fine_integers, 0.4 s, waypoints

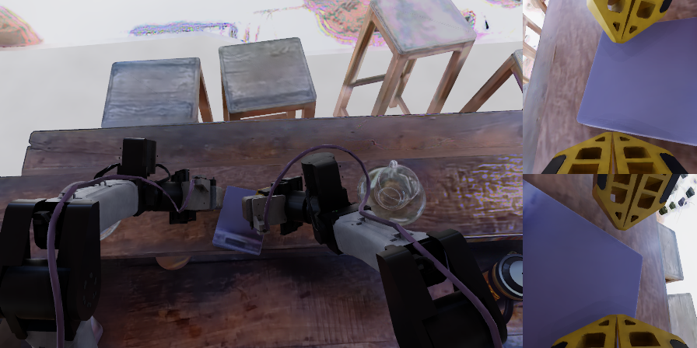R 422 50 181, 32 76 -57, 77 14 62, 0. L 421 142 174, 32 -74 -59, -93 -12 -34, 0. Camera 54 11 956, 48 5 -87, 10 -100 0
42212,4978,18082,-14085,-22601,-13666,0,42136,14156,17368,17640,-18320,12104,0

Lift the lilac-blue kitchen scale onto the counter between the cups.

43395,2287,16079,-15667,-22949,-13064,0,41552,15815,16104,18234,-18197,11328,0
